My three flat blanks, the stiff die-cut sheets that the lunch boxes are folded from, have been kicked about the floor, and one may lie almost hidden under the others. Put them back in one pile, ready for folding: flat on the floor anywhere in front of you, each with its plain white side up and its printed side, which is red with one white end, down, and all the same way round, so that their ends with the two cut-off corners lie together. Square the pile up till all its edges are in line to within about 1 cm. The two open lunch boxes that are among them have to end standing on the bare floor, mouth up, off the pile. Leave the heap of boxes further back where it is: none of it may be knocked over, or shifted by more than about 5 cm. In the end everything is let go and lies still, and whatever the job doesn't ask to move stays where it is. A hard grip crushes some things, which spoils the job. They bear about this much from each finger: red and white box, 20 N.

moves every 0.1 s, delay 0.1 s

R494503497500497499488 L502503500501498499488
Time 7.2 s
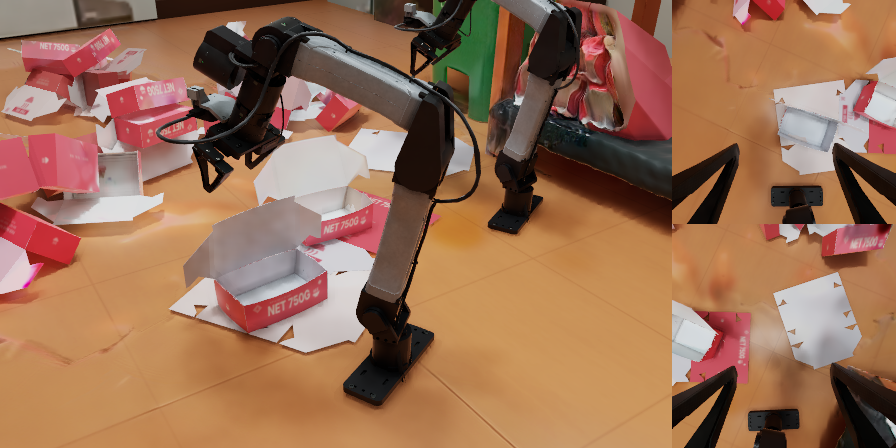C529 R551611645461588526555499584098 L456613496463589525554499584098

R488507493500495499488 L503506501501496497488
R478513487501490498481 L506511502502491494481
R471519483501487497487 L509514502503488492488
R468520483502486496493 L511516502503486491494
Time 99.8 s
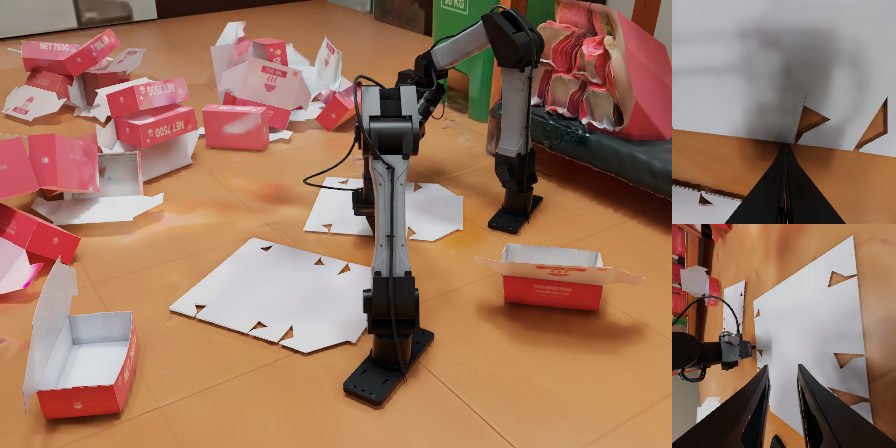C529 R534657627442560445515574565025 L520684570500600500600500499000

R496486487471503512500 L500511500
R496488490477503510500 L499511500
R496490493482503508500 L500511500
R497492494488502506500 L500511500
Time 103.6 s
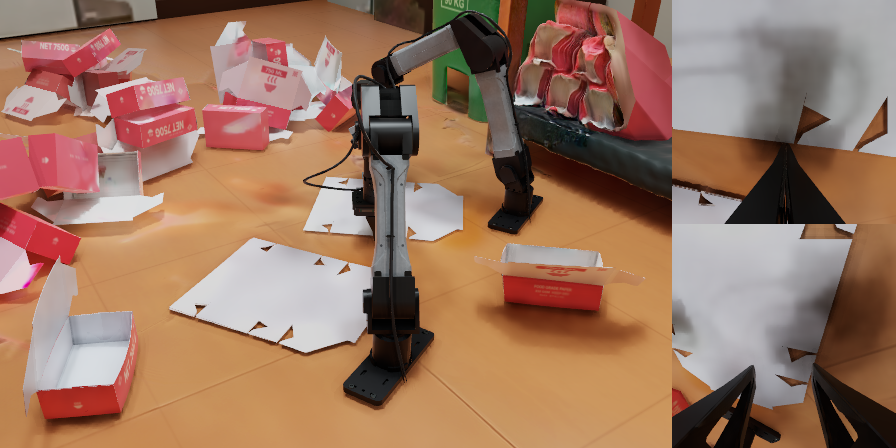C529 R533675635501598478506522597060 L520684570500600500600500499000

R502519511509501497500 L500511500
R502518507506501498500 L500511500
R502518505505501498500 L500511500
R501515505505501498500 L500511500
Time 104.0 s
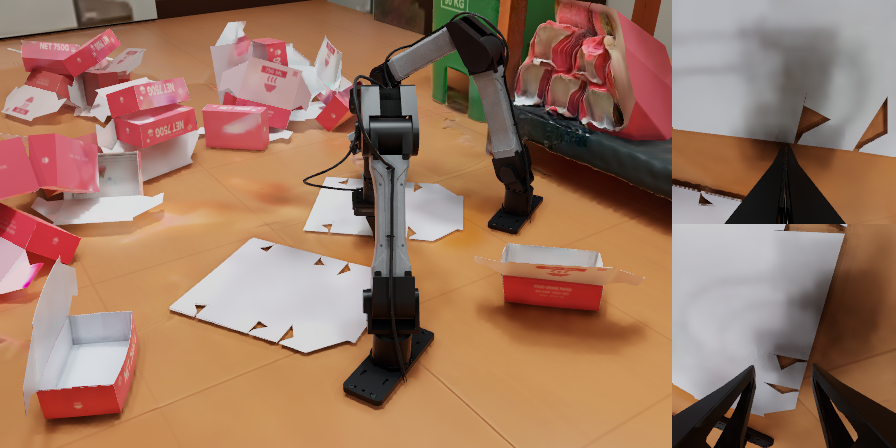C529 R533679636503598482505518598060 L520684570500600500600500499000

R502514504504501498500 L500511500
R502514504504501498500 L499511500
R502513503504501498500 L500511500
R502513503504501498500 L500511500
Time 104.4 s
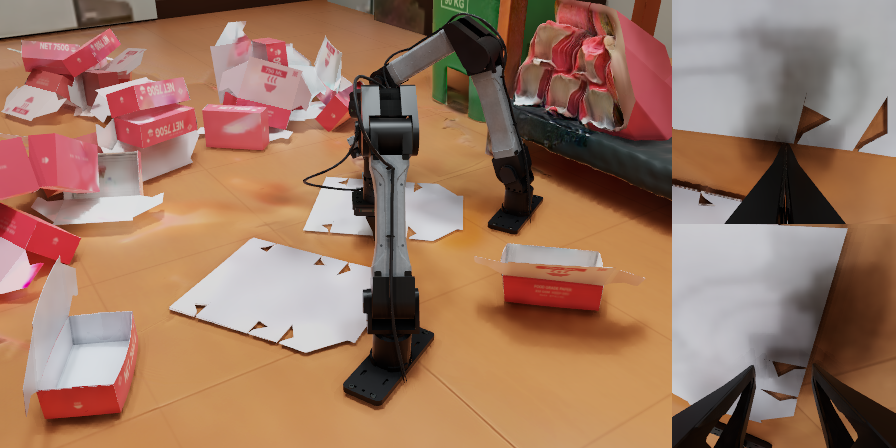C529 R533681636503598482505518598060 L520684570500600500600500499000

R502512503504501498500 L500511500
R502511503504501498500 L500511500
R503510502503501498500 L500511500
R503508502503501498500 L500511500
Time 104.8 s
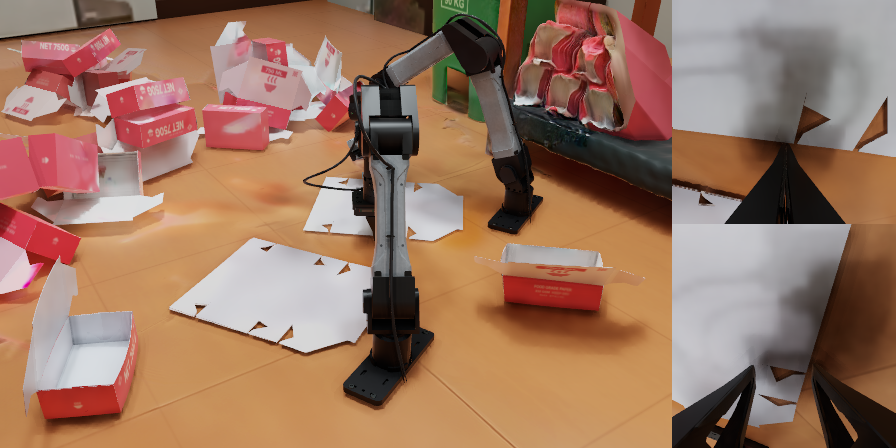C529 R533682637503598483505517598060 L520684570500600500600500499000

R503507502503501498500 L500511500
R503507502503501498500 L500511500
R503507502503501498500 L500511500
R503507502503501498500 L500511500
R503507502503501498500 L500511500
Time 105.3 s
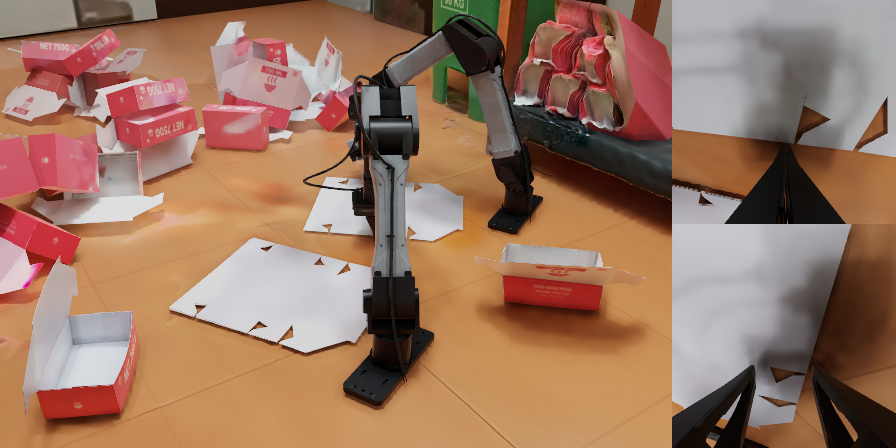C529 R533682637503599483505516598060 L520684570500600500600500499000

R503507502502501498500 L500511500
R503507502 L500511500
R503507501 L500511500
R503507501 L500511500
R503507501 L500511500
R503507501 L500511500
R503507501 L500511500
R503506501 L500511500
R502505501 L500511500
R502504498 L500511500
R501503496 L500511500
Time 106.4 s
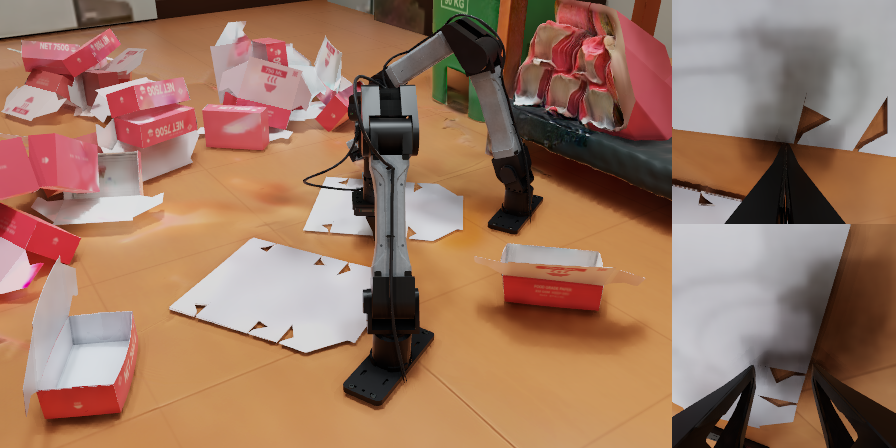C529 R533682637503599484506516599060 L520684570500600500600500499000

R501503493 L500511500
R500502490 L500511500
R499502486 L500511500
R498502484 L500511500
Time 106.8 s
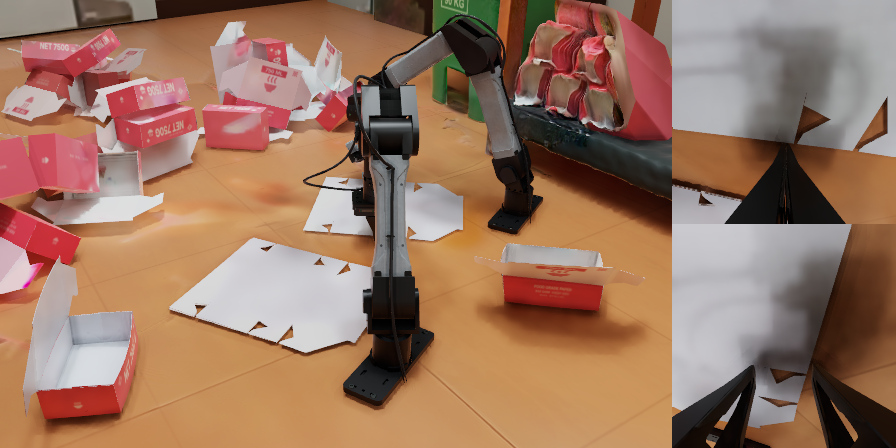C529 R533683636505599487506513599060 L520684570500600500600500499000

R499502485 L500511500
R499501484 L499511500
R499501484496499501500 L500511500
R499500484496499501500 L500511500
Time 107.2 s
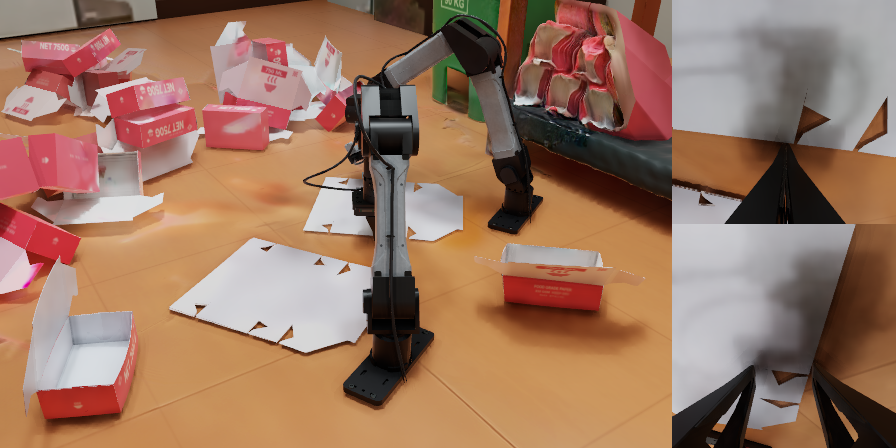C529 R533683636505599490507510599060 L520684570500600500600500499000

R499498484495499501500 L500511500
R499496483495499501500 L500511500
R499494482495499501500 L500511500
R499491482495499501500 L500511500
R499490482495498501500 L500511500
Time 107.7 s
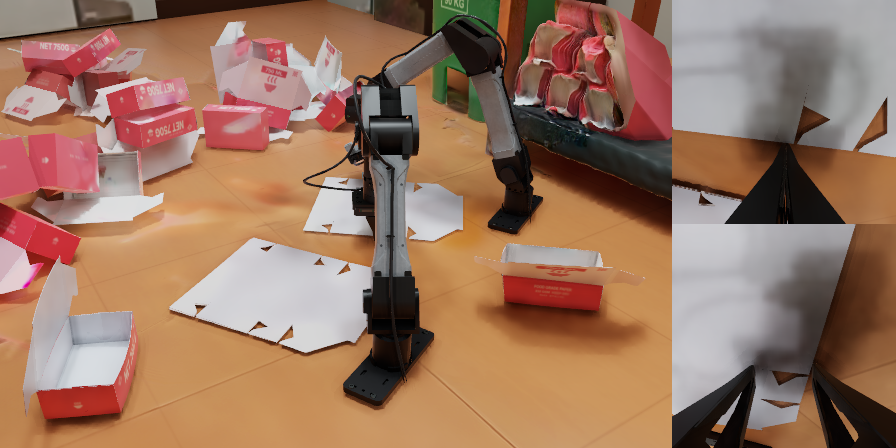C529 R532683636506599490507509599060 L520684570500600500600500499000

R499489481494498502500 L500511500
R499488481494498502500 L500511500
R499488481494499502500 L500511500
R499488481494499502500 L500511500
R499488481494499502500 L500511500
R499488481494499502500 L500511500
R499489481494499502500 L500511500
R500490482494499501500 L500511500
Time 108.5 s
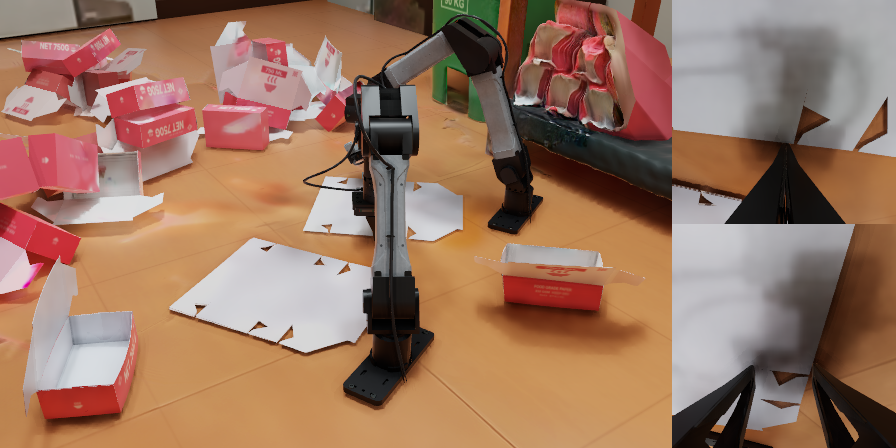C529 R532681635504600491507508599060 L520684569500600500600500499000

R501495484494499500500 L500511502
R502499486493499499500 L500511503
R501500488494499499500 L500511505
R501500490495500500500 L500511507
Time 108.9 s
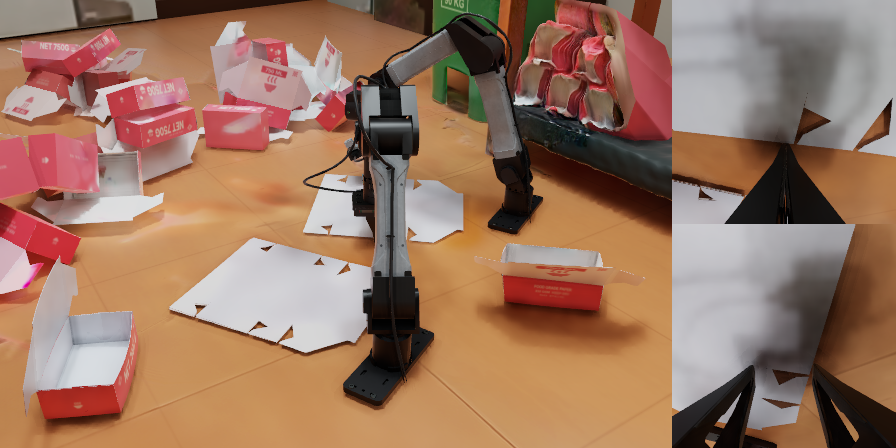C529 R532680633505599489506510599061 L520684567500600496600500499000

R500501493496500500500 L500511509503500500500
R499501494497500501500 L500511511504500500500
R499501496 L500511512504500500500
R499501497 L500511513505500500500
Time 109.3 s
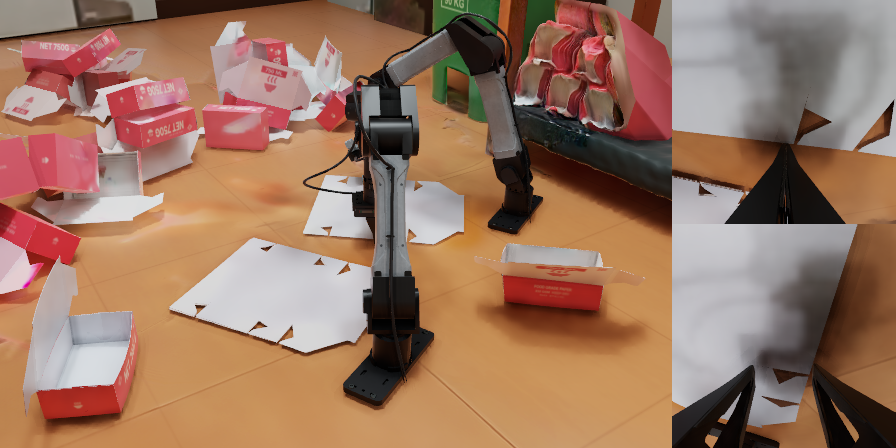C529 R532680632505599487506512599061 L520684566500600495600500499000

R499501497 L500511514505500500500
R500501498 L500511515505500500500
L500511515506500500500
L500511515506500500500
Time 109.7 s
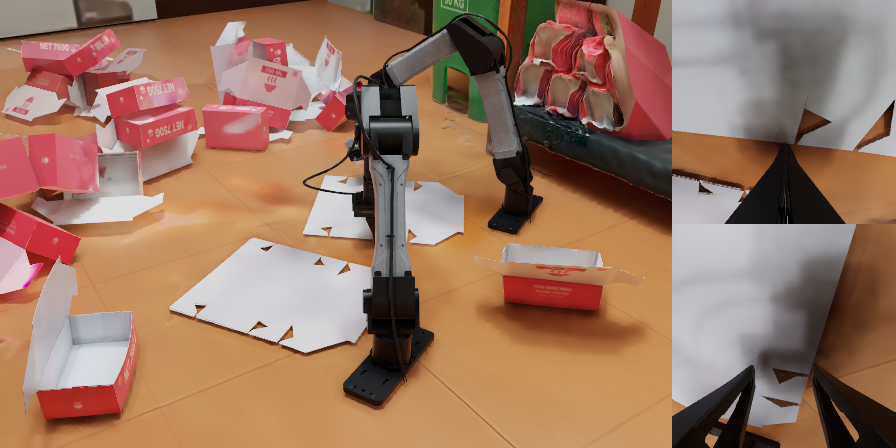C529 R532680632504599486506513599061 L520684565500600494600500499000

L500511516506500500500
L500511516506500500500
L499511517506500500500
L499511517507500500500
R499500500 L500511516507500500500
R499498499 L500511516507500500500
R499496497500501505500 L500511515507500500500
R498493496500502509500 L500511513507500500500
R497490495500504517500 L500511512507500500500
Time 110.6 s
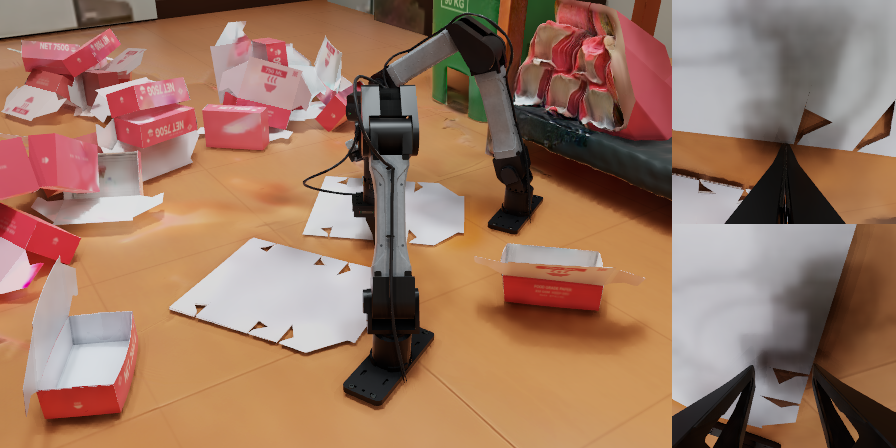C529 R533680630502599486507514599061 L520684564499600493600501499000

R494488496500506523500 L500511513507500500500
R491489499499507527500 L500511514508500500500
R487488501499508529500 L500511515508500499500
R484486502496509527500 L500511516509500499500
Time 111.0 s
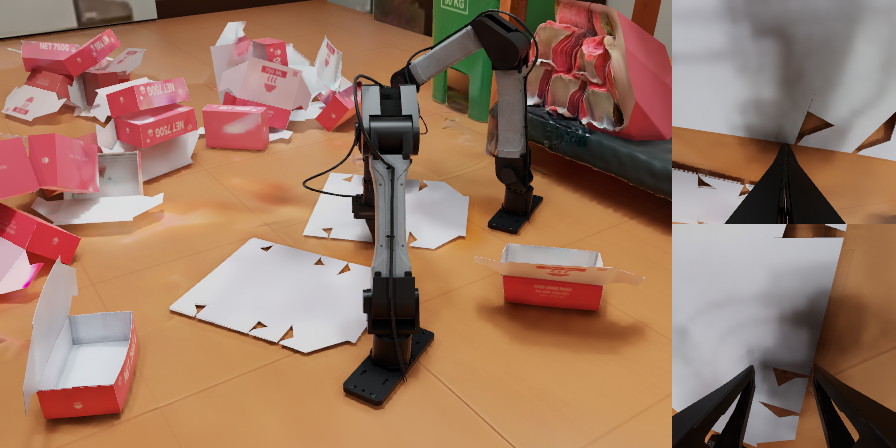C529 R536677628481597486509516598061 L519684562499600491600501499000

R482482503494510525500 L501511516509500499500
R480475502488510520494 L501511516509500499500
R482471501483511516494 L501511516509500499500
R485469501478509513493 L501511517509500499500
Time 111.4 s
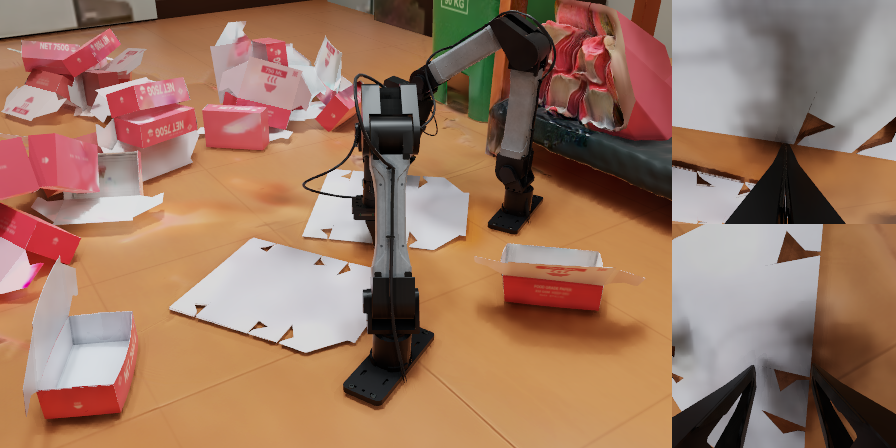C529 R533672627462590480515527595056 L519684561498600491600502499000

R488468499476507512500 L501511519509500499500
R491470499475505511487 L501511520509500499500
R495477505478505508489 L502511520509500499500
R496487519490505505494 L502511520509500499500
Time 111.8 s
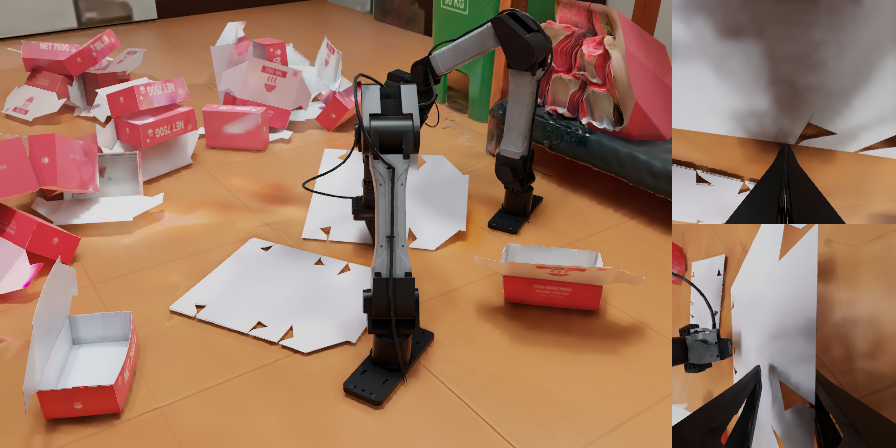C529 R531661619452573452513561578042 L519684561498600491600502499000

R496490524493505506500 L501511520509500499500
R497493525495504506500 L501511520509500499500
R497497527498505504500 L501511520509500499500
R497499527499505504484 L501511520509500499500
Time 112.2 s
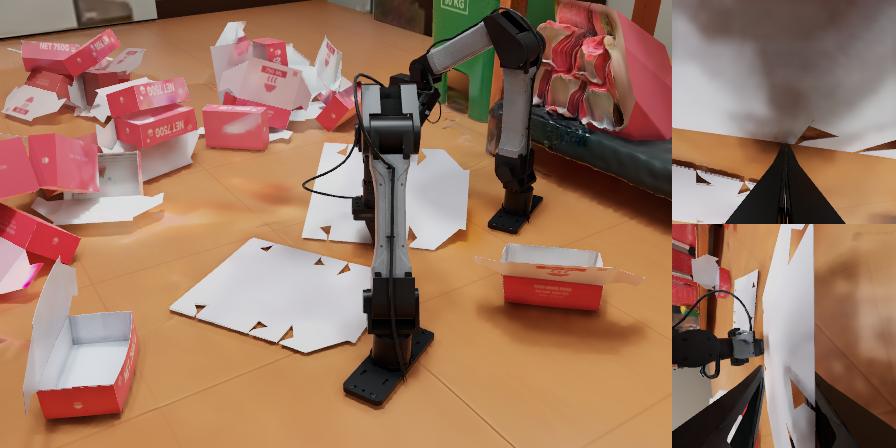C529 R530656617446558439511577563042 L519684561498600491600502499000

R497500525498504504484 L501511520509500499500
R498502525499504504491 L502511520509500499500
R498505524496505505500 L502511520509500499500
R499506521494506505500 L501511520509500499500
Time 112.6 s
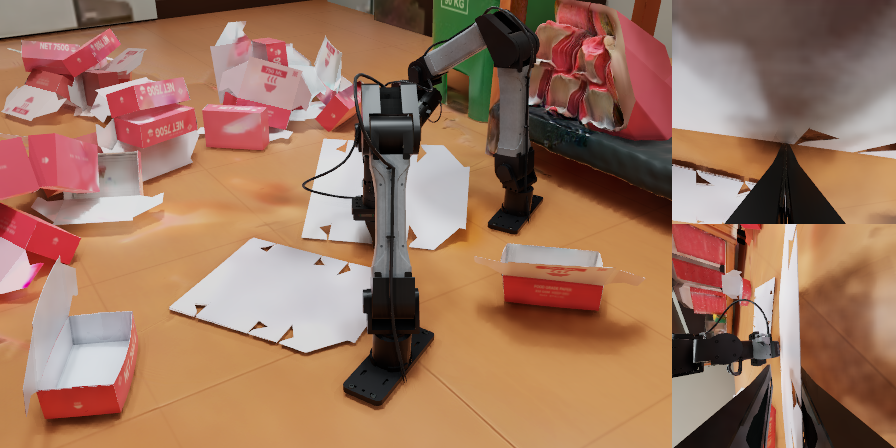C529 R530652617441544432509587549026 L519684561498600491600502499000

R499508521496505504500 L501511520509500499500
R501511519498504503500 L501511520509500499500
R502513518504503501500 L501511520509500499500
R503516519508502499500 L501511520509500499500
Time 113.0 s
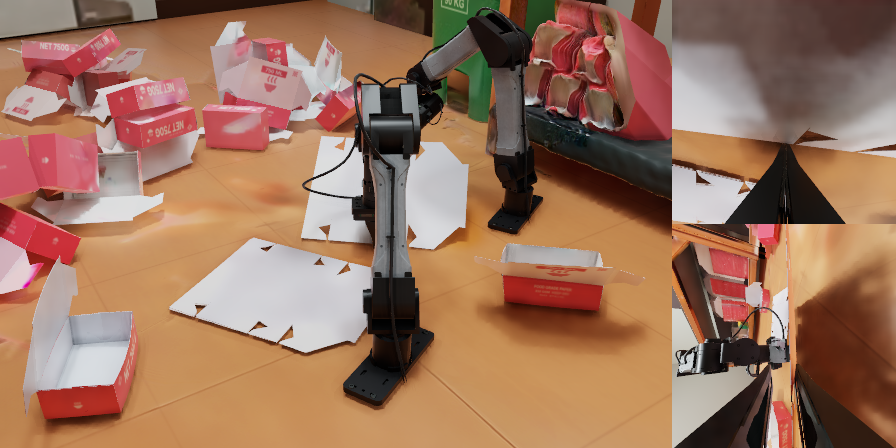C529 R528650617435529429505594534026 L519684561498600491600502499000

R504518519511501498500 L502511520509500499500
R505520519512501497500 L501511520509500499500
R505520519512500497500 L501511519508500499500
R505521519512500496500 L501511518508500499500
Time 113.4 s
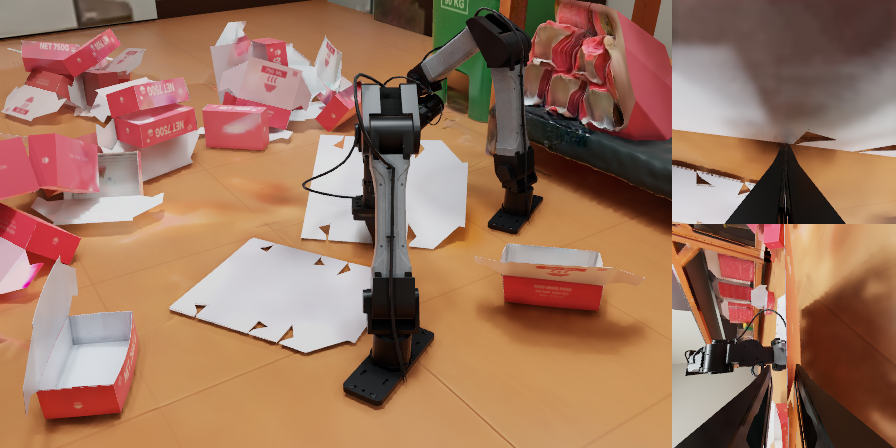C529 R528649618434527430504594532026 L519684561498600492600502499000

R505520517512500496500 L501511518508500499500
R504518512512498496500 L501511518508500499500
R503514508511498496500 L501511518508500499500
R503511505508498496500 L501511518508500499500
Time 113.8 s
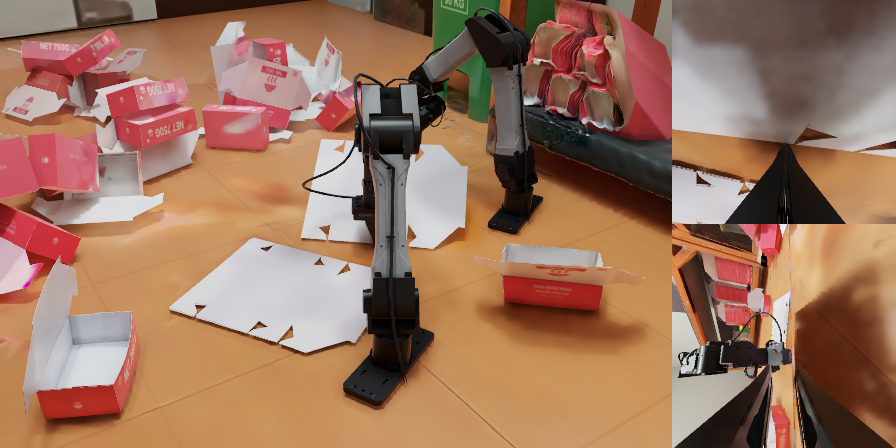C529 R529652621433531432504593538026 L519684561498600492600502499000

R503509503505498496500 L501511518508500499500
R502506502503499496500 L501511518508500499500
R502503500501499497500 L501511518508500499500
R502502499 L501511518508500499500
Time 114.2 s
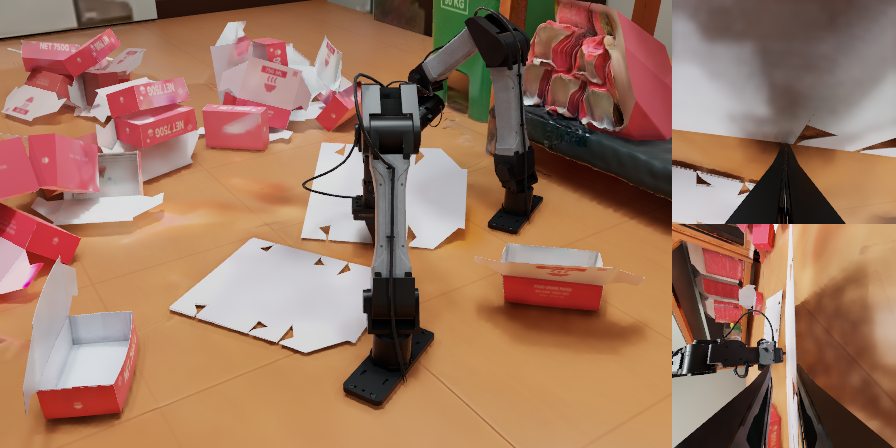C529 R529654622435536433506590543026 L519684561498600492600502499000

L501511518508500499500
L501511518508500499500
L502511518508500499500
R500498499 L502511518508500499500
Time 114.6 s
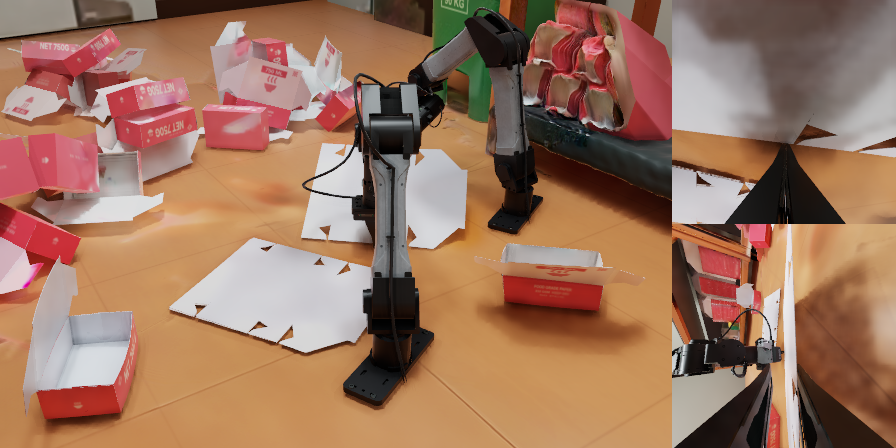C529 R530654622436537433507590543026 L519684561498600492600502499000

L501511518508500499500
R500500500 L500500500500500500500
hold
hold
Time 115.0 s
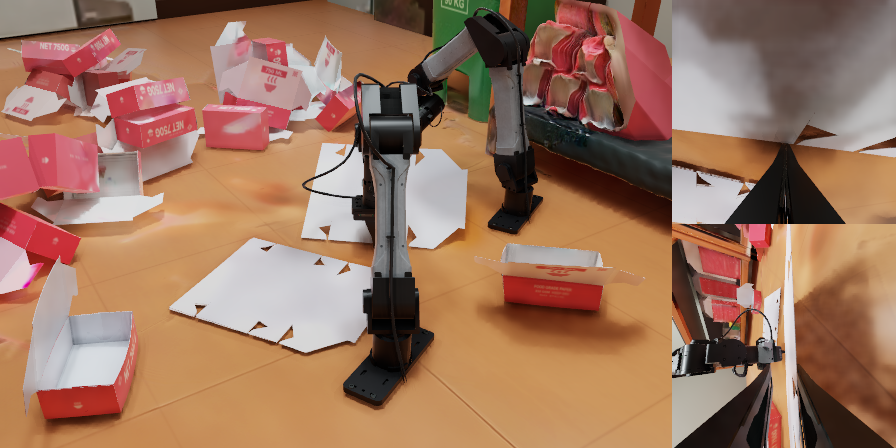C529 R530654622436537432508590542026 L519684561498600492600502499000

hold
hold
hold
R500500500500500500483 L500499502
R500501501500500500483 L500498502
